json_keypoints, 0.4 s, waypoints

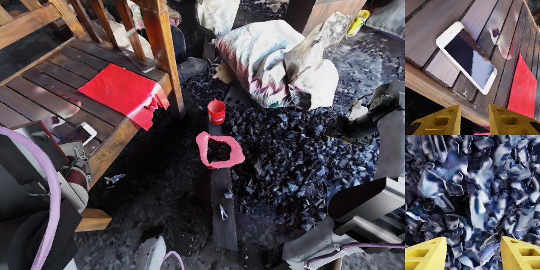R 429 -384 171, 25 -12 -96, -34 -94 3, 41. L 166 350 402, 42 73 -53, 72 9 69, 20. Camera 102 21 700, 45 14 -88, 16 -98 -7
{"right": {"points": [399.0, -369.7, 286.2, 439.4, -355.3, 170.0, 418.6, -413.0, 171.9]}, "left": {"points": [114.8, 262.5, 466.4, 180.1, 352.1, 416.3, 151.3, 348.6, 388.6]}}

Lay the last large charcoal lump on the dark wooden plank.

{"right": {"points": [405.9, -379.4, 286.5, 447.3, -362.2, 170.9, 425.1, -420.0, 171.0]}, "left": {"points": [115.3, 263.0, 467.2, 180.3, 352.0, 415.8, 151.2, 348.4, 388.4]}}
